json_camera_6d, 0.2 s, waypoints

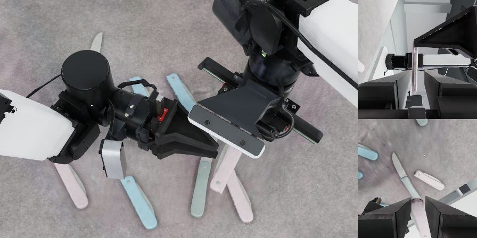R 89 15 638, -11 52 85, 79 57 -25, 19. L 40 39 633, 90 39 -18, 1 -43 -90, 18. Camera 723, 2 -41 -91
{"right": {"position": [0.089, 0.015, 0.638], "rotation": [0.607, -0.639, 0.471, 0.787, 0.565, -0.248], "gripper": 0.019}, "left": {"position": [0.040, 0.039, 0.633], "rotation": [0.426, -0.815, 0.394, 0.008, -0.432, -0.902], "gripper": 0.018}}

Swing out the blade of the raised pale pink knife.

{"right": {"position": [0.089, 0.018, 0.634], "rotation": [0.616, -0.619, 0.487, 0.778, 0.573, -0.257], "gripper": 0.000}, "left": {"position": [0.048, 0.044, 0.633], "rotation": [0.442, -0.807, 0.393, 0.010, -0.434, -0.901], "gripper": 0.017}}
